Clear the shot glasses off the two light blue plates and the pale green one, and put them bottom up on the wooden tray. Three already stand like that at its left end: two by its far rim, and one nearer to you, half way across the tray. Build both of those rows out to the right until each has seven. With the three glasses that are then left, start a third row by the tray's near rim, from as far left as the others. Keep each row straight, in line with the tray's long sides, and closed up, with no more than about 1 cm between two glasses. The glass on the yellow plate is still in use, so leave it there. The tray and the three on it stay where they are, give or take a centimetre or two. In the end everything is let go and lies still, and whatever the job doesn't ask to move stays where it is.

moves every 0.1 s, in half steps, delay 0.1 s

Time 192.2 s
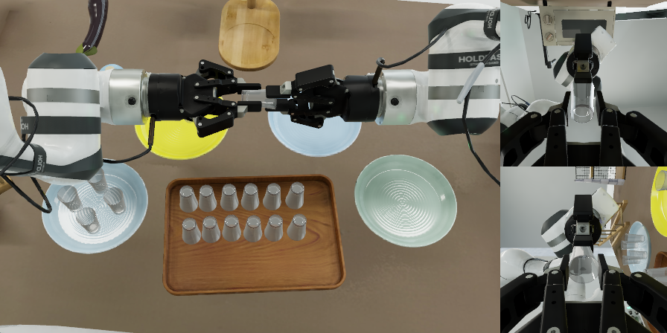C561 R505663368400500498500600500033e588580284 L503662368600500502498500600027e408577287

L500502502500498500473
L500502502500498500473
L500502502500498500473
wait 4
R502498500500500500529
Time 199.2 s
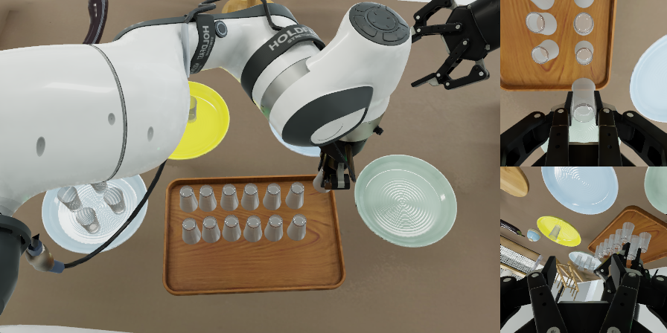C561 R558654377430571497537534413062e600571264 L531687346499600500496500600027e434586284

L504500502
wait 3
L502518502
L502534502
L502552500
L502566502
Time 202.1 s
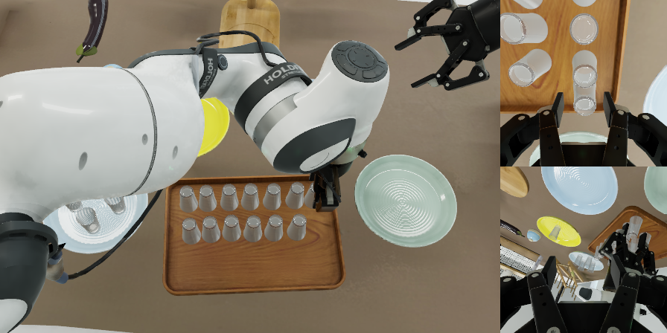C561 R558654377430571498537534413062e600571264 L530702346500600500496500600051e437589285

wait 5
L502486502
L502474502
L502450500500508500500
L498432498500516500500
L482414495500530498500
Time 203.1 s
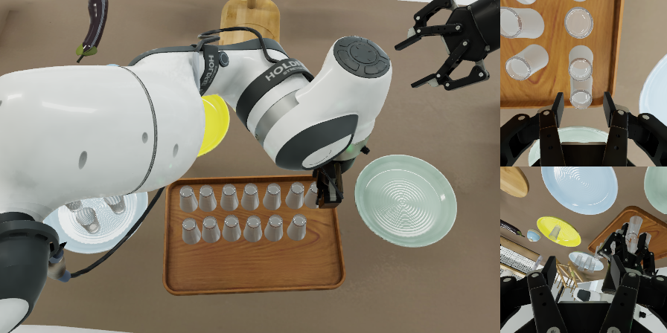C561 R558654377430571498537534413062e600571264 L532699347501600501499499600051e437588284

L465404492500540496500
L439412488500546496511
L417424485500548496511
L395452481500548496510
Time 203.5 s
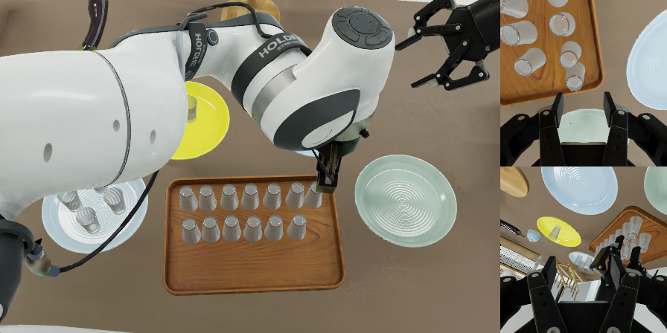C561 R558654377430571498537534413062e600571264 L529687349505600502521497598061e432585283

L378472476500548496500
L396486475500536496500
L396492475502536494500
L394492473504538494500
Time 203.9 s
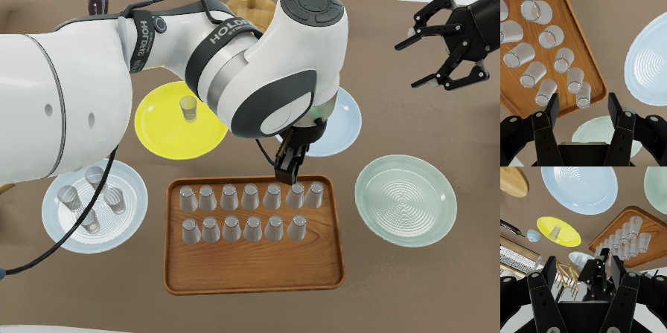C561 R558654377430571498537534413062e600571264 L516685349507600500542497591062e423579279

L410492474504532494500
L402490474502534494500
L396488477504536494500
L408490478504532496500
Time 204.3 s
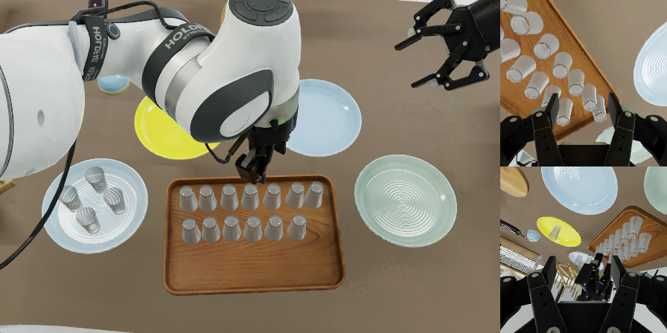C561 R558654377430571498537534413062e600571264 L505685349510600499558495581062e416575276

L402490478504534494500
L396490477504538494500
L410490476504532494500
L404490478504532494500
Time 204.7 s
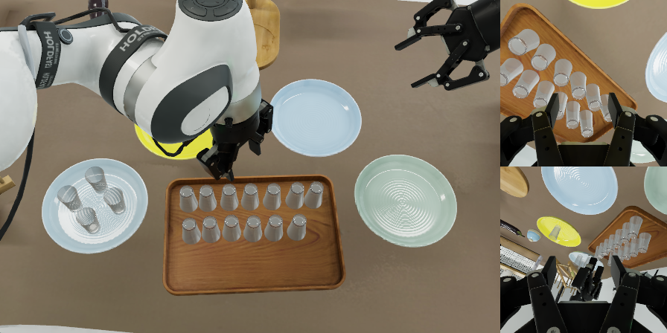C561 R558654377430571498537534413062e600571264 L494685349512599498572493569062e409573272

L400488476504536494500
L414490475504532494500
L408492476504534494500
L402496474504538494500
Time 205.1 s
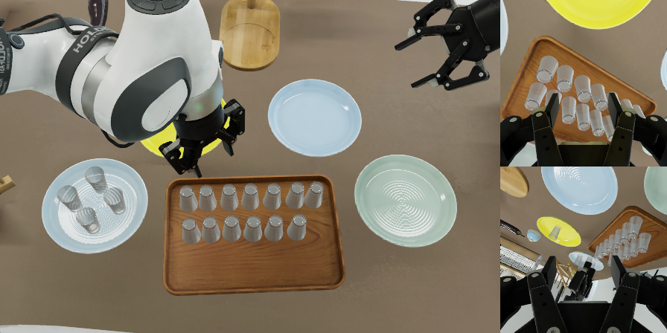C561 R558654377430571498537534413062e600571264 L482685350514599496582490556062e403571268

L416496475504532494500
L410500476504534494500
L406504476504536494500
L420504475504532494500
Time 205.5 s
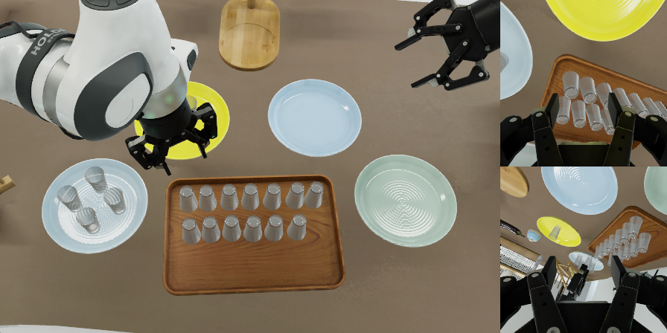C561 R558654377430571498537534413062e600571264 L470686350515599494591488540062e397570265

L416508473503532492500
L420510473503532492500
L424510473503532492500
L446504473504522494500
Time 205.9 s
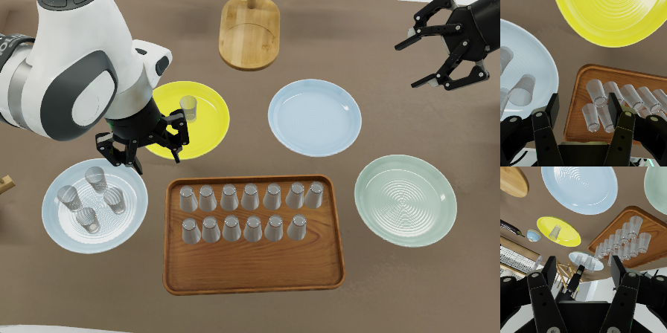C561 R558654377430571498537534413062e600571264 L459689350517598492596485524062e393570263

L454502475504522494500
L462502474504522494500
L462504476504524494500
L464504476502520494500
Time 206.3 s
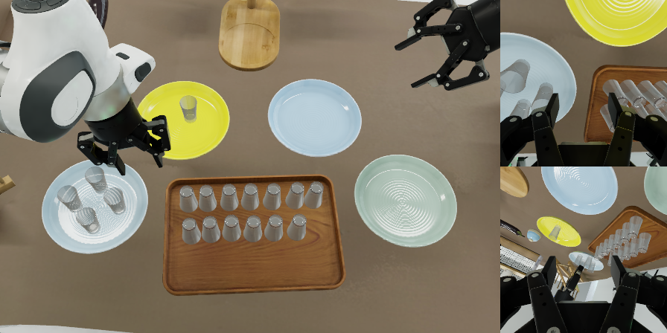C561 R558654377430571498537534413062e600571264 L453690350518598491598484513062e391570263

L470502476502518496500
L474498476502516496500
L476498475502514496500
L476498475502514496500
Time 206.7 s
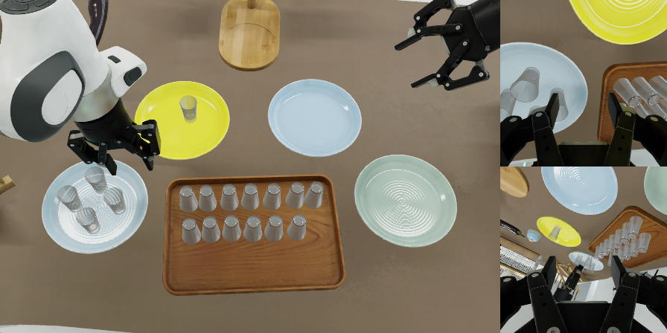C561 R558654377430571498537534413062e600571264 L450692350518598490598482504062e391570263

L476498473502514496500
L480496473502510496500
L486494473502506496500
L490492475
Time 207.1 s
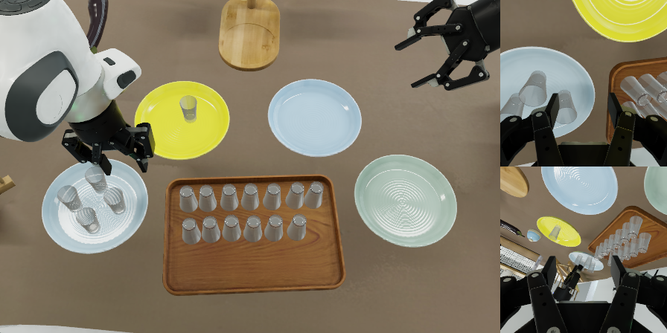C561 R558654377430571498537534413062e600571264 L447693350518598489598482500062e390570263

L494490474
L494490476
L494490476
L495488478
